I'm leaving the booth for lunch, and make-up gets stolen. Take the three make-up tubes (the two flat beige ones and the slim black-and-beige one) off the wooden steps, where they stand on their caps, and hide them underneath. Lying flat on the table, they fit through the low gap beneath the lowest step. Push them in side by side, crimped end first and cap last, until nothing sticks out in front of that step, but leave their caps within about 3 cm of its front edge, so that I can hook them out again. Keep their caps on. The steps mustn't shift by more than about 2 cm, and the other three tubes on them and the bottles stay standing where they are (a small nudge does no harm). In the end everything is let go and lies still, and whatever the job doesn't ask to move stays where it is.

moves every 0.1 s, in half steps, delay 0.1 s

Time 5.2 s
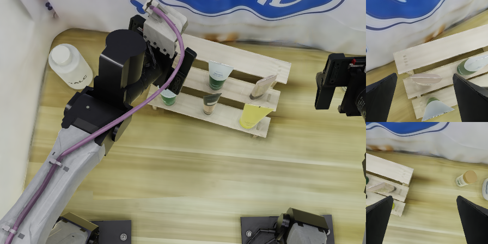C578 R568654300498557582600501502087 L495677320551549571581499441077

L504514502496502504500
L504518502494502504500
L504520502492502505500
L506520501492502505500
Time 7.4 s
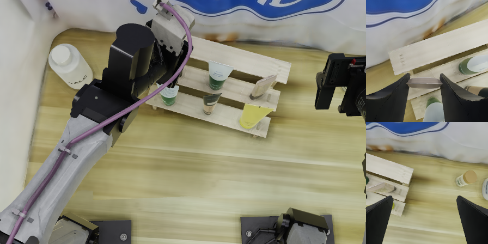C578 R568654300498557582600501502087 L496681321551554567580499440041

L500434502
L502408504
L502390506508500497500
L502384506508500497490
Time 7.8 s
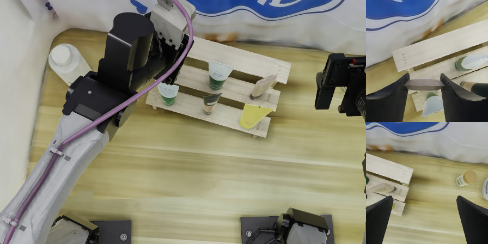C578 R568654300498557582600501502087 L496670320550556566580499440043

L500388504506500498492
L500392504506498498492
L502430506
L503464508
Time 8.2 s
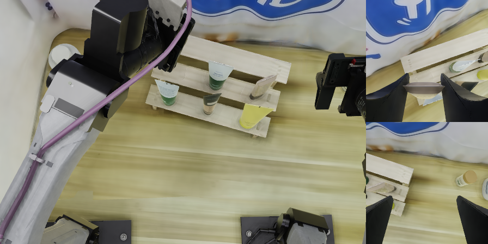C578 R568654300498557582600501502087 L496652321551553568580500440042

L498496504500498500493
L498504502498498500494
L498500502500498500495
L498496502500498500495
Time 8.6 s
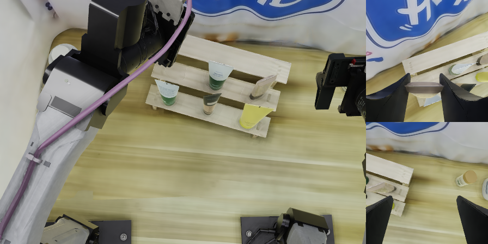C578 R568654300498557582600501502087 L496652321551554567580500440039

L498496502500498498505
L498496502
hold
hold
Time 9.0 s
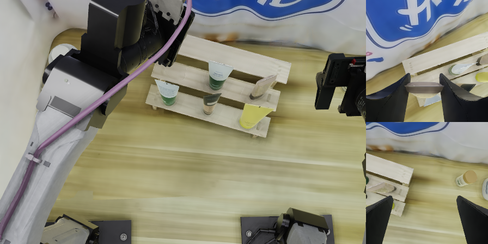C578 R568654300498557582600501502087 L496652321551554567580500440039

L501500470494494502500
L503502440491488507500
L501498420489482509500
L493484414491476507500
L485482415491472507500
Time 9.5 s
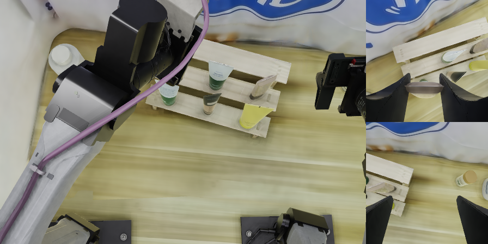C578 R568654300498557582600501502087 L498654309545564563582499443039

L485484423493470507500
L490494427492470505500
L490504427492470505500
L491508437492470503500
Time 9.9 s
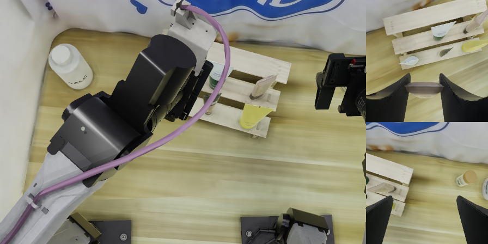C578 R568654300498557582600501502087 L499656294534572561587501450039

L493522444490472503500
L497538446490472505500
L498546450490474505500
L498564452487476507500
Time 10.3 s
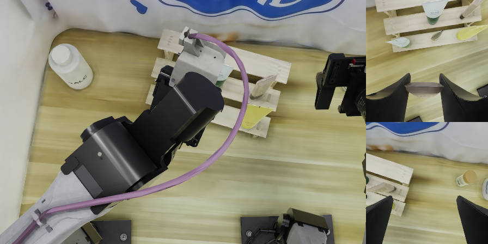C578 R568654300498557582600501502087 L501659284528576559591500458039

L498576456487476507500
L500584456485478509500
L502588456485478509500
L504588457485478509500
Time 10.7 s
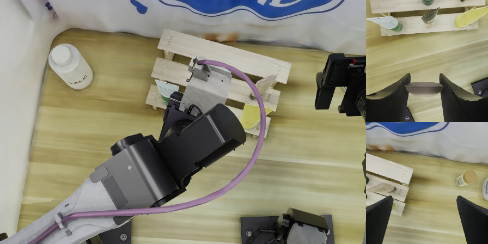C578 R568654300498557582600501502087 L504669276522581555594499465039

L504594457483480511500
L506596457483480511500
L506596457485480509500
L508592457485480507500
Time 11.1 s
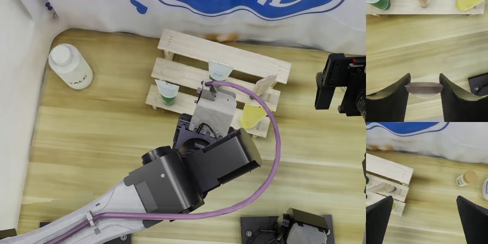C578 R568654300498557582600501502087 L507681268515586548596499472039

L509592459485480507500
L509594459485482507500
L505588463487484509500
L498584480489488507500
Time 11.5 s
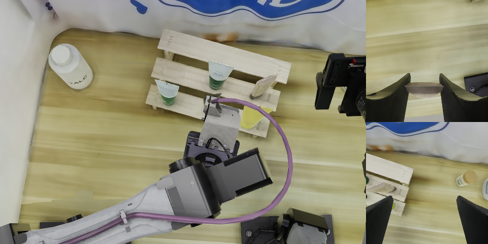C578 R568654300498557582600501502087 L511693262510590544598500479039

L494580497492490505500
L490576523504494506500
L486574543515496507500
L481570566527496508500
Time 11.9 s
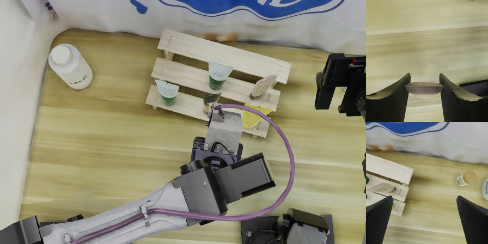C578 R568654300498557582600501502087 L515702265514588545598494482039

L474568576535498511500
L464552553528500518500
L458554548528498520500
L466556553533498515500
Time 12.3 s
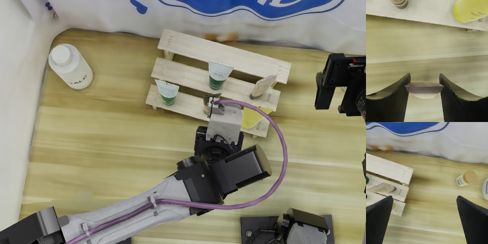C578 R568654300498557582600501502087 L518709274517579559598493482039

L463550541527498516500
L453558534526496522500
L452562530526496520500
L454564528526496520500
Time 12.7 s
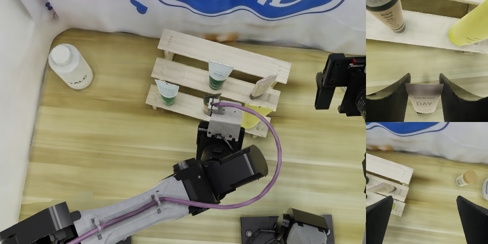C578 R568654300498557582600501502087 L520712282520567571598491482040

L449556514516496523500
L449556510514496525500
L449556508514498523500
L451556508512498523500
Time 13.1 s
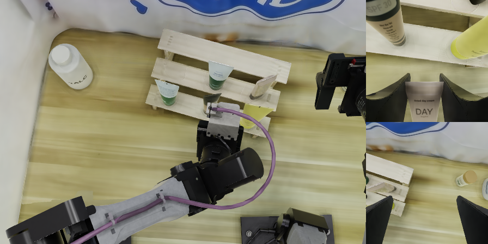C578 R568654300498557582600501502087 L520715286520559578598490482040

L450550500508498525500
L450550500506498526500
L452550502508498523500
L454550504510498521500
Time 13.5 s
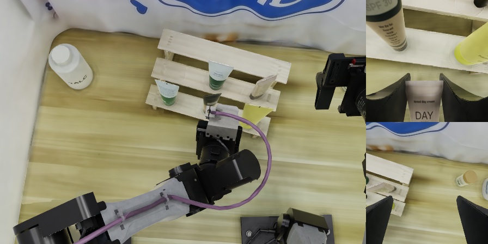C578 R568654300498557582600501502087 L520717287520555581598492482040

L454550504510498521500
L454546498506498524500
L453540496502498524500
L453536494500498522500
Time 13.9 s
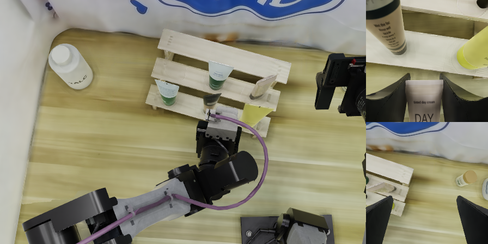C578 R568654300498557582600501502087 L520719289519551584598493482040

L455536492500498520500
L457536492500498520500
L457534492500498520500
L467528495499498516500
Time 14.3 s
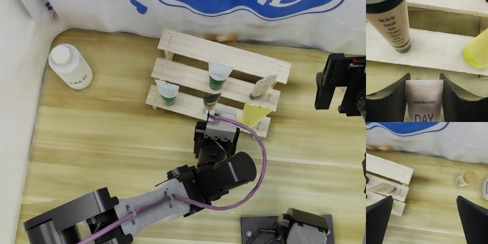C578 R568654300498557582600501502087 L517721288516552584598498482040

L480514498499500510500
L490506499
L494502499
hold
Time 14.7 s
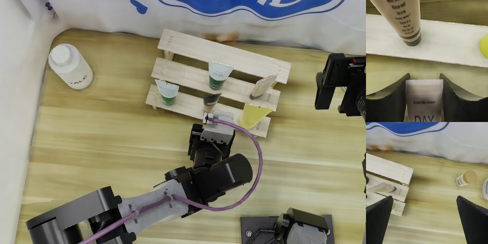C578 R568654300498557582600501502087 L514723288514553584598502482040

hold
hold
hold
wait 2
L502496502502498496514
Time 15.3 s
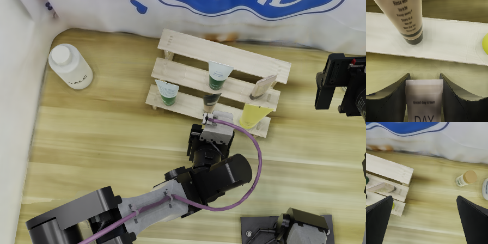C578 R568654300498557582600501502087 L514724288514553583598503482040

L502496502502498496509
L504496502
L506494503
L506494501
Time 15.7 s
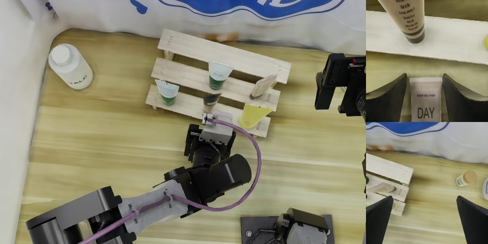C578 R568654300498557582600501502087 L513724288513553583598504482049

L506494501
L506496501
L506496501500500498517
L504498502500500498517
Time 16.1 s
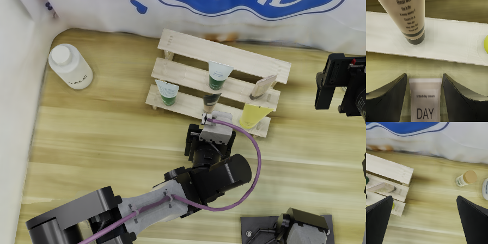C578 R568654300498557582600501502087 L514724288513553584598503483056

L504498502500500500510
L504498500
L504498500
L504498502
L500490474502500500521
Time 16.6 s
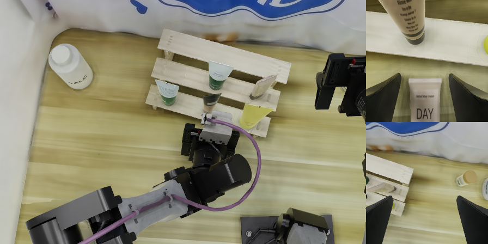C578 R568654300498557582600501502087 L514724288513553584598502483066

L498484448504500500521
L498476428506500496512
L493476422507498493500
L484486429507494493500
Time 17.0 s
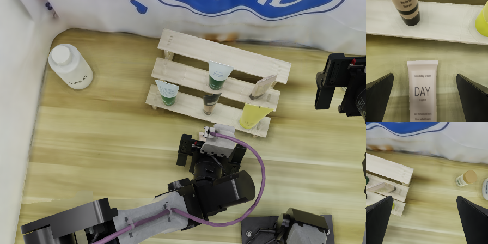C578 R568654300498557582600501502087 L514721278514553584598505481086

L483496439505492492500
L484502451505492492500
L488500471503494492500
L488500477503494492494
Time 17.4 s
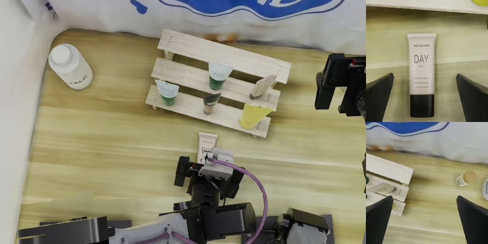C578 R568654300498557582600501502087 L513721269513551585598504482086

L486504477504496496494
L488504473
L488504477
L488506479
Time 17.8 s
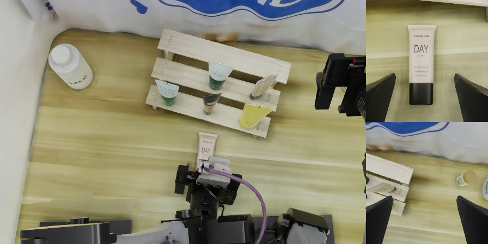C578 R568654300498557582600501502087 L512721265513550586599503484081

L490506481
L490508481
L493508483
L493508489
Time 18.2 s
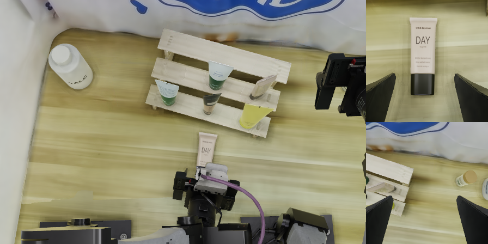C578 R568654300498557582600501502087 L511722263513550586599502484081

L496506494
L494506497
L494506497
L494506497
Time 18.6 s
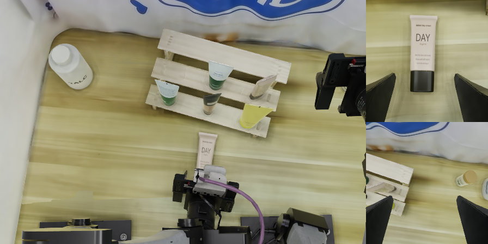C578 R568654300498557582600501502087 L511722262513549586599500485081

L494506497
L496506498
L496504500
L496502500
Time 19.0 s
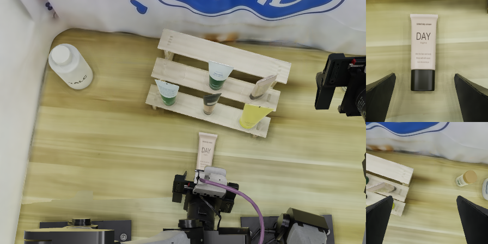C578 R568654300498557582600501502087 L511722262513549586599502485081

hold
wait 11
L500500500498500500460
L500500500500500500460
L502500500500500500464
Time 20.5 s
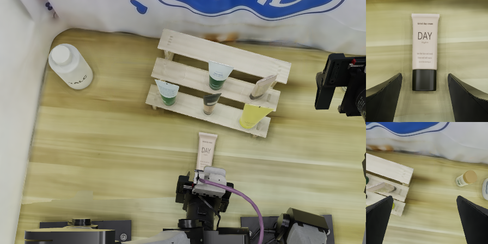C578 R568654300498557582600501502087 L510722262512549586599503485042

L502500500500500500485
L502500500500500500492
L502500500500500500495
L502500500500500500495
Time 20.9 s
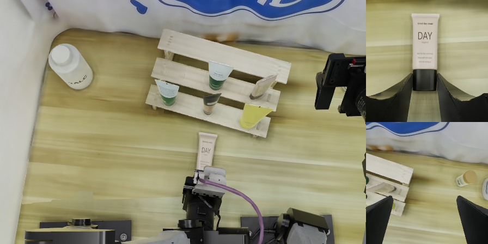C578 R568654300498557582600501502087 L510722262512549586599503485033

L502500500500500500495
L504498518500502500505
L507496538502504498500
L507498556
L500498566503506508500
L502498570503510510500
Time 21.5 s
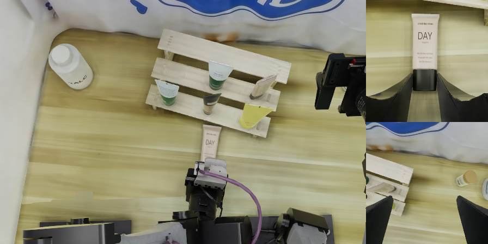C578 R568654300498557582600501502087 L513722270515547587599497485033

L502500570503512512500
L500506570503514516500
L502512568501514516500
L504514566501514516500
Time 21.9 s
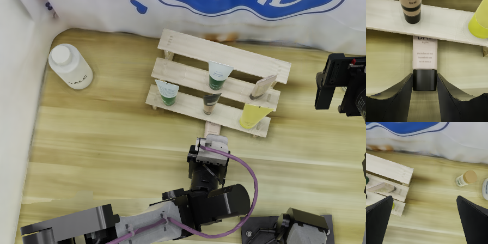C578 R568654300498557582600501502087 L514721282517543589598497483033

L507512560501514512500
L510508543499514508500
L510502523499512506500
L513500511498510502500
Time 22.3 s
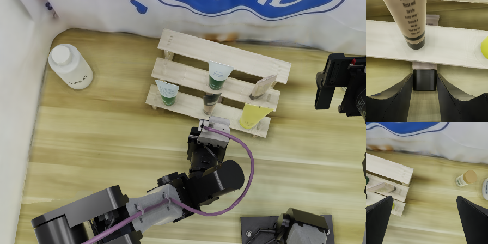C578 R568654300498557582600501502087 L514722290517543589598503480033

L515500507498506500540
L515500507498506498540
L515498507498504496524
L515494507498504494500
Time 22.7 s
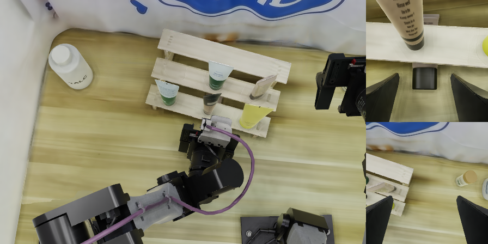C578 R568654300498557582600501502087 L514723290518544588597505478072

L515492507499502494500
L512492505
L510492505
L503496492506500498500
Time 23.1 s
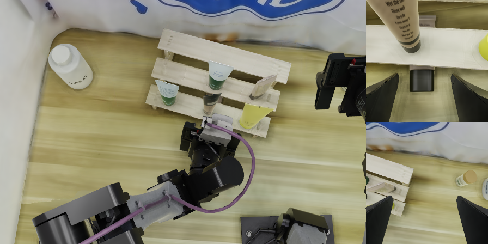C578 R568654300498557582600501502087 L515723290520544588597503477072

L498496478512500497500
L490502479508500499500
L474514472509498507500
L468516473509496507500
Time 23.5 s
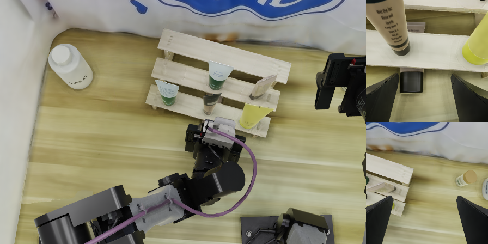C578 R568654300498557582600501502087 L518720289524538589597498475072

L467516469511496509500
L468518477507494509500
L466516479507494509500
L468514479509494507500
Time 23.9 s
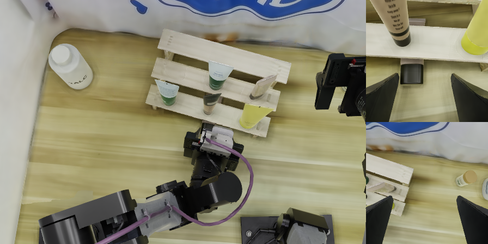C578 R568654300498557582600501502087 L517721287524534591597498475072

L470514474509496507500
L468516475509496509500
L468514481507494509500
L469514487503494512500
